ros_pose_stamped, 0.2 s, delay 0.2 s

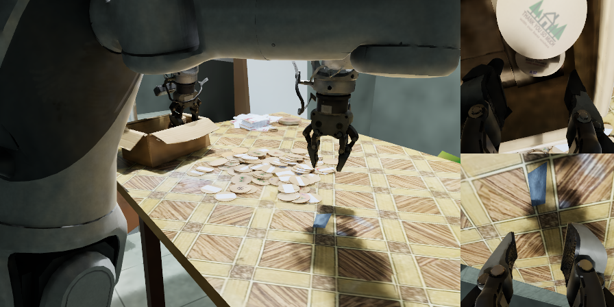R 327 -345 125, 0 0 -100, 23 -97 0, 45. L 517 223 79, 11 15 -98, 97 -22 8, 54. Camera -358 -626 405, 75 57 -33, 61 -80 -1
right_pose: {position: {x: 0.3269, y: -0.3454, z: 0.1248}, orientation: {x: -0.994, y: -0.113, z: -0.002, w: 0.001}}
right_gripper: {position: 0.0449}
left_pose: {position: {x: 0.5172, y: 0.2228, z: 0.0788}, orientation: {x: -0.776, y: -0.623, z: -0.090, w: 0.023}}
left_gripper: {position: 0.0537}

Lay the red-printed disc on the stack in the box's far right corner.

right_pose: {position: {x: 0.3270, y: -0.3452, z: 0.1249}, orientation: {x: -0.994, y: -0.113, z: -0.002, w: 0.002}}
right_gripper: {position: 0.0455}
left_pose: {position: {x: 0.5147, y: 0.2128, z: 0.1489}, orientation: {x: -0.776, y: -0.620, z: -0.114, w: 0.026}}
left_gripper: {position: 0.0527}
